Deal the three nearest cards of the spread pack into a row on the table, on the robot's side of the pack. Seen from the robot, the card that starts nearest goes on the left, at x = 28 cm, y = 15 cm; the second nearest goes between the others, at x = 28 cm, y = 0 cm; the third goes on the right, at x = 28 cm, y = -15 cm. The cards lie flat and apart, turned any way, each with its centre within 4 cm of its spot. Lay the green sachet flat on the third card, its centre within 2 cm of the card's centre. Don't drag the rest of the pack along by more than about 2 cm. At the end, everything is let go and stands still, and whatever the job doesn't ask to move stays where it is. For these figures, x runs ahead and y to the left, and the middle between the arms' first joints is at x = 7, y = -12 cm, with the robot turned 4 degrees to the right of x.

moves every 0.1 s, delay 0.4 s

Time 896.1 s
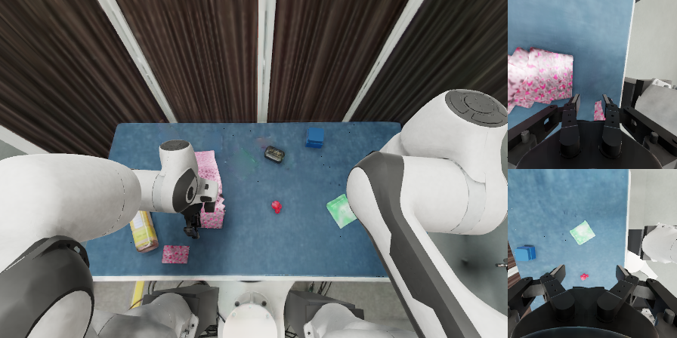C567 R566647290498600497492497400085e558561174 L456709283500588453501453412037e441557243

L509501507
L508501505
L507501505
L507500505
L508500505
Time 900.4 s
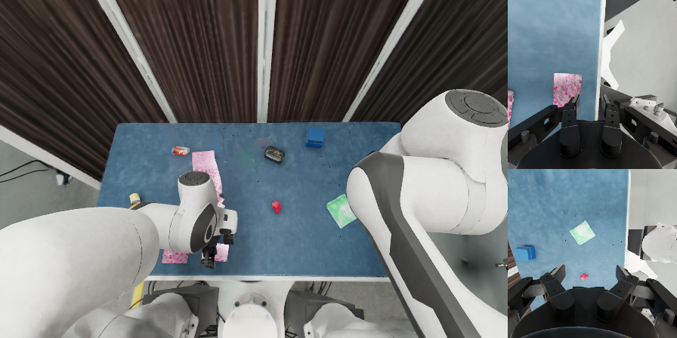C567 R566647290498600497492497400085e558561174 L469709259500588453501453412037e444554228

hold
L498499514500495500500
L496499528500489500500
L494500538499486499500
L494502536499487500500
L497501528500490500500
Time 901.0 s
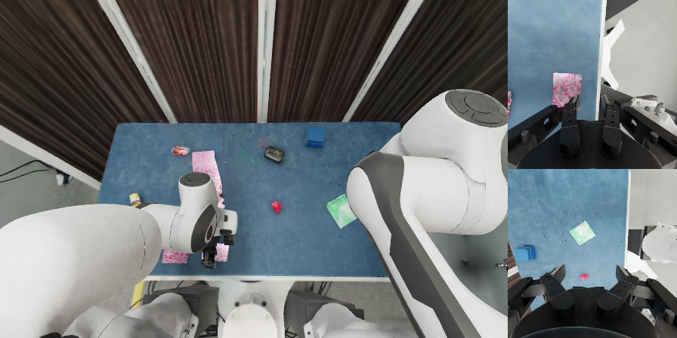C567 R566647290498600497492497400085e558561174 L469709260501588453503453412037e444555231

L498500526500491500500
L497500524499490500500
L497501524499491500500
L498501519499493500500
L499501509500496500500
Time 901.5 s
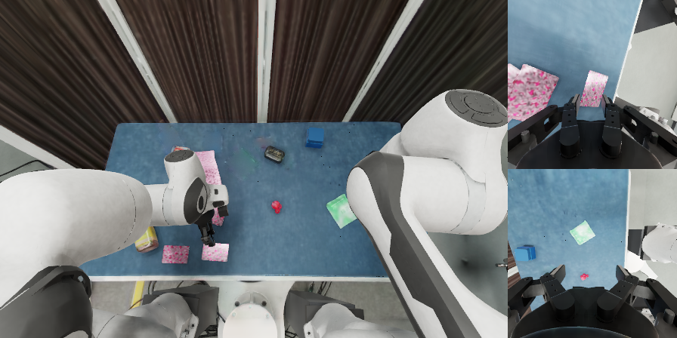C567 R566647290498600497492497400085e558561174 L467709277511589455522454414037e442556239

L499501507500497499500
L499501508500496499500
L498501511500496500500
L499501509499497500500
L499501507499498500500
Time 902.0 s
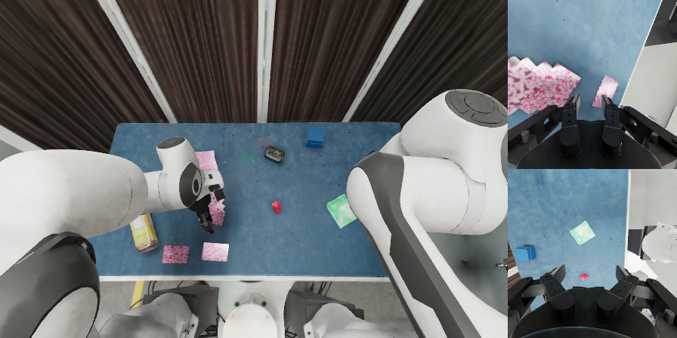C567 R566647290498600497492497400085e558561174 L466709285516588456532453417037e442558244

L498501508500497500500
L498501508500497500500
L499501506
L500502503
hold
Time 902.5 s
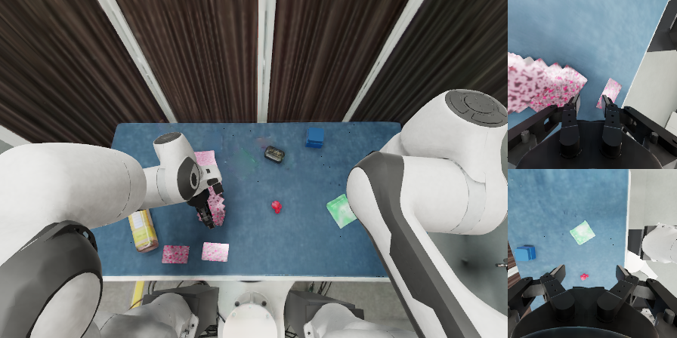C567 R566647290498600497492497400085e558561174 L465709290519588457536453419037e441558246

hold
hold
hold
L501510504
R500501500 L502520509
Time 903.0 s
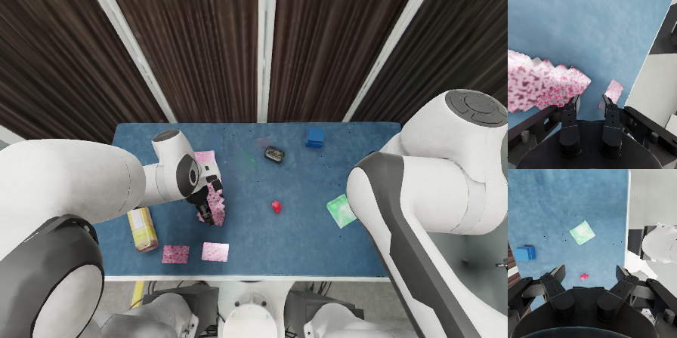C567 R566647290498600497492497400085e558561174 L465709291519588457537453420037e441560249

R500503500 L502523508
R500504500499501500500 L502519503
R501506500499502500500 L501510500
R501506501499502501500 L501508500
R501507501499502501500 L504507497
R501508501499503501500 L508505495
R501509501499503500500 L511501494
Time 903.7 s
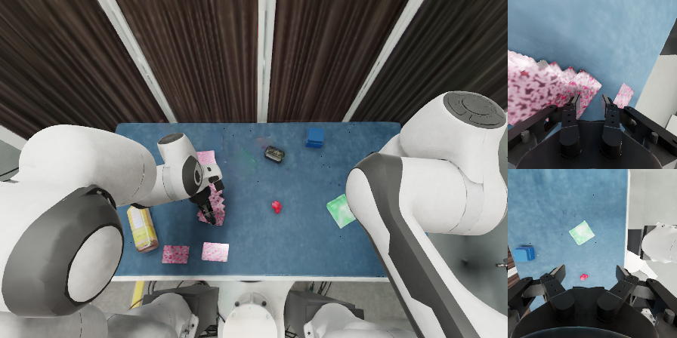C567 R566649290498600496491496401085e558561175 L465717293520588457537453420037e442563256

R501510501499503500500 L511500494
R501511500498503501500 L510501493
R501512501498503501500 L510501492
R502512501498503501495 L510501492
R502512501498503500495 L511500493
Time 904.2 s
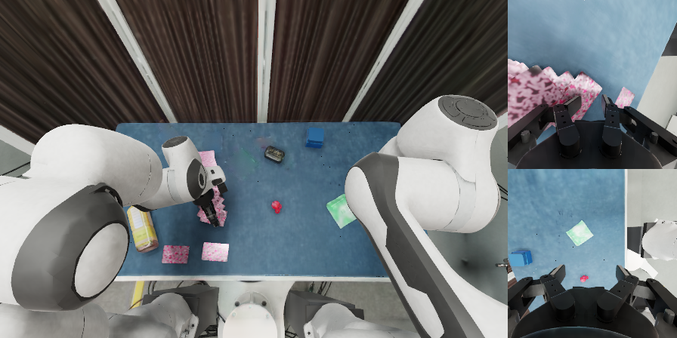C567 R567653290497600494486494401085e558559178 L469719291520588457537453420037e443564257

R502512500498504501500 L510500493
R501513501498504501500 L510501493
R502514501498504501500 L510501493
R502514501498504501500 L511501493
R502514501498504501500 L512500491500503500500
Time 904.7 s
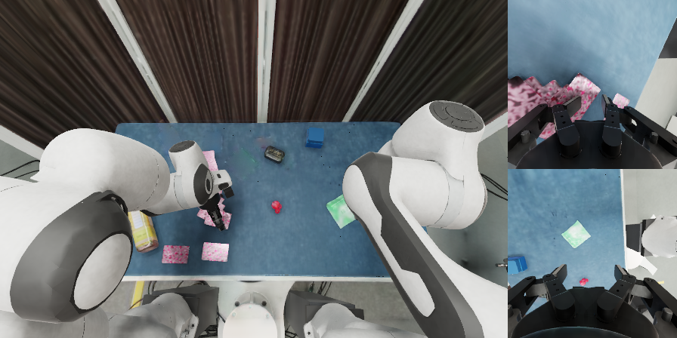C567 R567659290495599491480490402080e558558182 L473719288520588457537453420037e445563256

R502514501498504501500 L513500488500507500500
R501514501498504501500 L517500484500513500500
R502514501498504501500 L520500482501517500500
R502513501498504501495 L521500481500518501500
R502513501498504501495 L520500482500518501500
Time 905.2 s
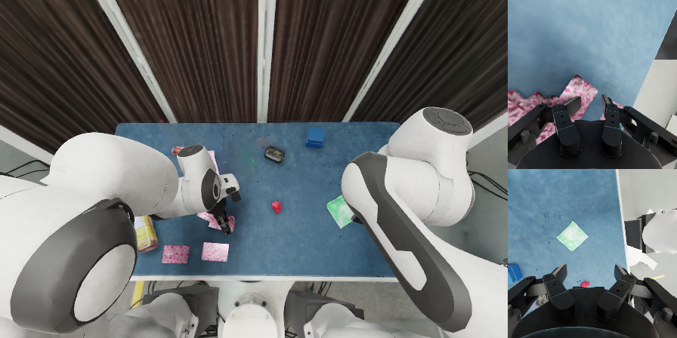C567 R568666289493599487474486405080e559556188 L479720284518588456533452419037e448563255

R502513501498503501495 L519500482500518500500
R502513501499503500500 L520501482500518500500
R502512501499504500500 L520501481500518500500
R501512500498504501500 L520501481500518501500
R502511501498503501500 L520501481500518501500
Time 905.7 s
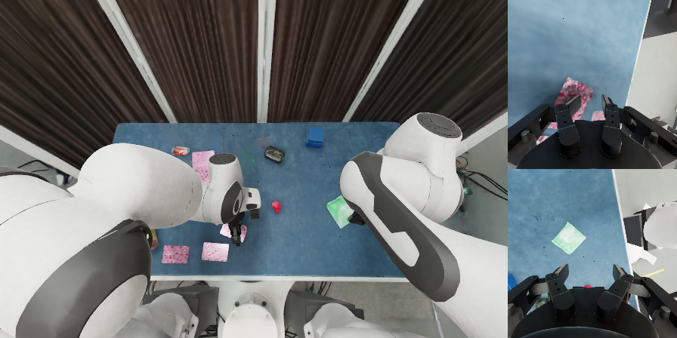C567 R569673289490598484468481407074e559554195 L490719274503588453505453412037e453563253

R502511502499503501500 L519501481500518501500
R502509502499502501500 L518501483500517500500
R501509500499502501500 L516501484500516500500
R502508501499502500500 L512501487500512500500
R501507501499502500500 L509501490500509500500
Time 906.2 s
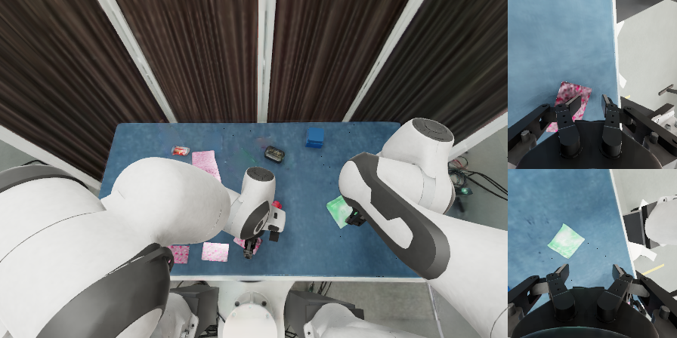C567 R570678290488598482462479410073e560554200 L500719264486588455475453415037e459564251

R501505501 L504494496500505500500
R501505501499502501500 L501487499
R501503502 L499488501
R501501501 L499489500
R500500501 L499492498
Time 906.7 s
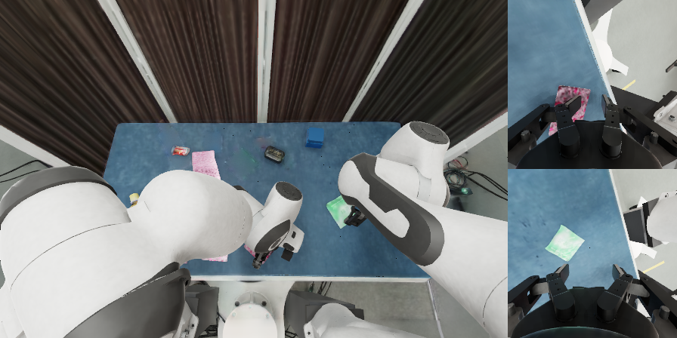C567 R570682289487597480460477411073e561553204 L506719258478588458458453422037e462565249

L500490499
L500490499
R500500500 L499492499
L499493499
R500501500 L500492499
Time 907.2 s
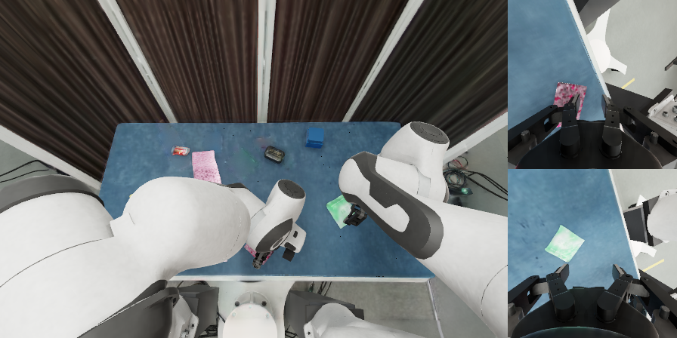C567 R570683290486597480458476412073e561553206 L506713258478588459458453422037e461562246

L500493499
L500496499
hold
hold
hold
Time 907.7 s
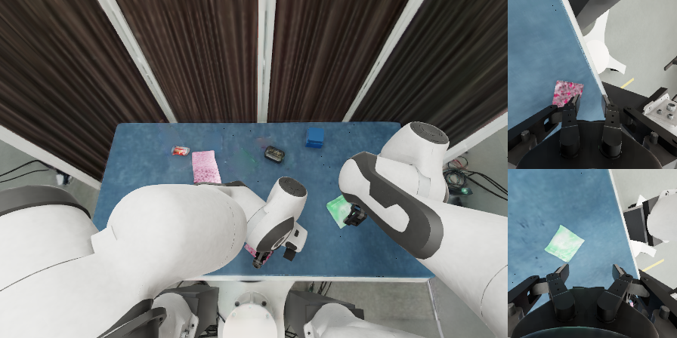C567 R570683289486597480459476412073e561553206 L506710258478588459458453422037e459561243

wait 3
R501503501499502500500 L488492505502497500505
R501507501499505500500 L477483510504495499505
R501507502499505500500 L475482511505496499500
R501508502499505501500 L477483509505496499506
R502508501499506501500 L479485510505495499506
R503510502499507501500 L474483513505495498505
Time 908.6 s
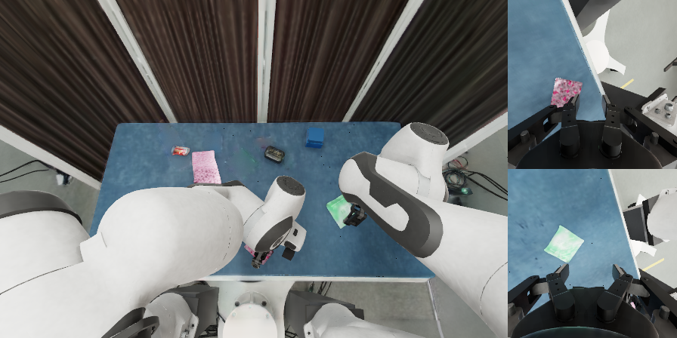C567 R571684290485597479456475414073e561553207 L501706260480589460461455419042e456559238

R502510502498507500500 L472482512505495498506
R501509502498507501500 L473483511505495499506
R502509502499506501500 L474484512505495499506
R503510502499507501500 L473483513505495499505
R501510502499507500500 L473484513505495499505
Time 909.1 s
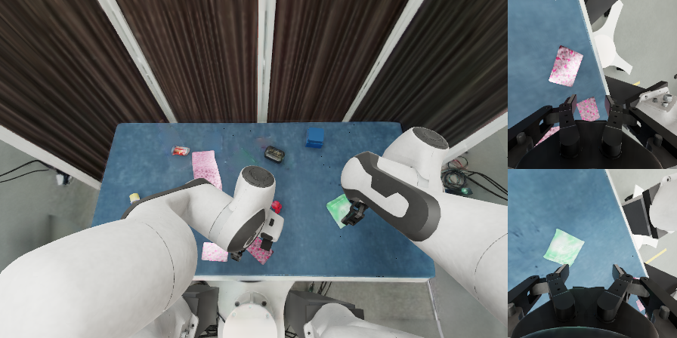C567 R572689290482596479447472420073e562553213 L489698266485593467467464413048e445554222

R500510502498506500500 L474484512505496499500
R501510503498506501500 L473484512505496499506
R501510503498507501500 L473484513505495499506
R502510503499507501500 L474485513505495499500
R500510502499507501500 L474485512505495499505
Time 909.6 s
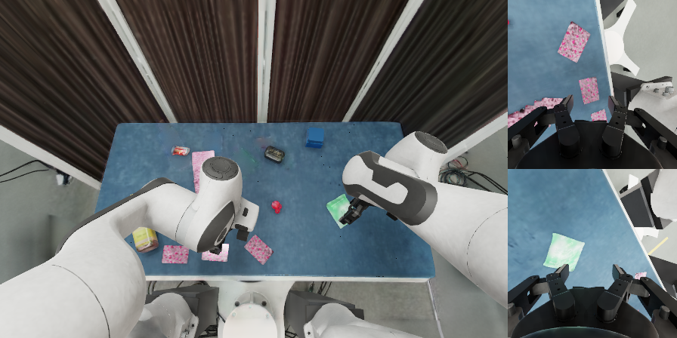C567 R572694291478595479438470428073e564554219 L475689273490596475475473407059e438554207

R500510503499507501500 L473485512505495499505
R501510502499506500500 L474486512505496499500
R500510503499506500500 L474486513505496499506
R500510503498507501500 L474485514505495499506
R500510503498507501500 L475486513505495499505
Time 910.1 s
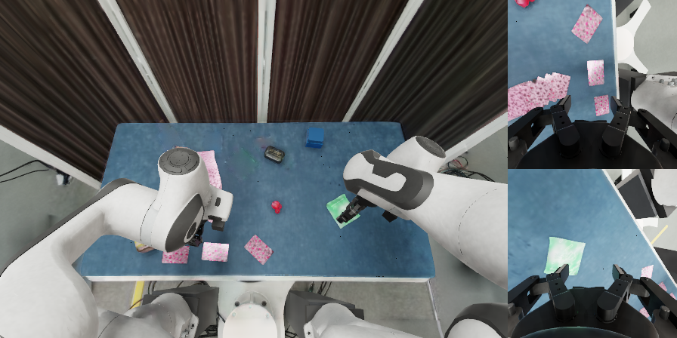C567 R573700292473594480429467437073e565555226 L462681280494598484484483403070e434557194

R501510503499506501500 L477487511504496499506
R499508502499505501500 L481489510504496499506
R499507502499505501500 L481490510504497499506
R500506502499504500500 L484491509503498499500
R500504502 L491495505
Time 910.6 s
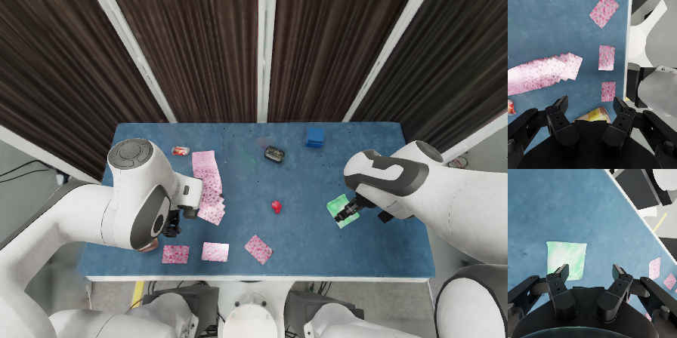C567 R573705293470594481423465447073e566557232 L450674286498600492493492401076e433560185

R499503501500502500500 L492496505501498500500
R499503502500503500500 L493496505
R499503501 L493495505502499500500
R499503501499501500500 L494496504502499500500
R499502501499502501500 L493497504
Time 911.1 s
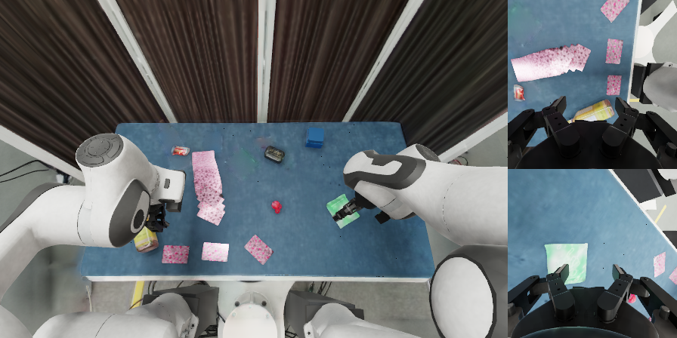C567 R573708293468593482420464452073e567558236 L443670290499600497497497400082e434561182

R498502502 L493497504501499500500
R499502501 L494497505501499499500
L496498503
L498499501
hold
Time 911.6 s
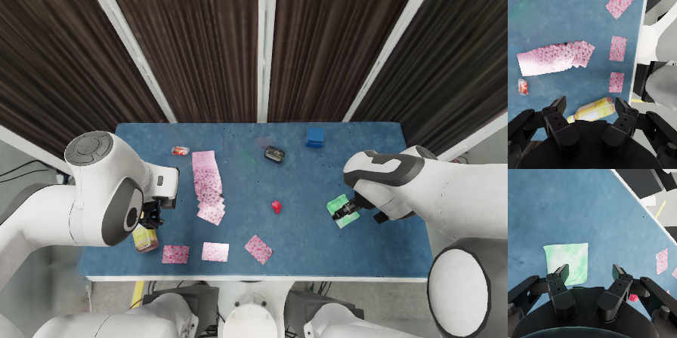C567 R573710294467593482419463456073e567558237 L440669292499600499500499400082e435562181

hold
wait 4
R503509505
R506519510
R505523509
R502519503
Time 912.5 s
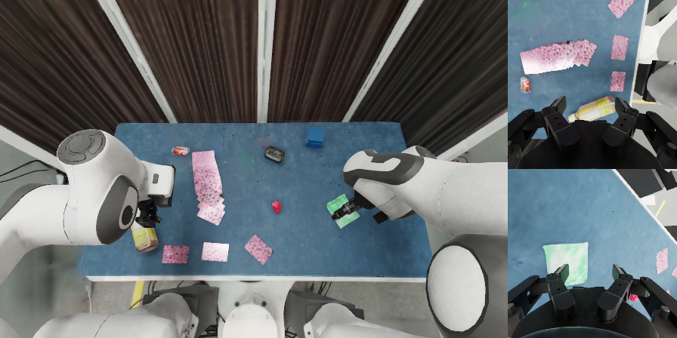C567 R573710294467593482419462456073e568559239 L439668293500600500500500400082e435562181

R499509500
R500507500
R495506497
R490505495
R483501492500497500500
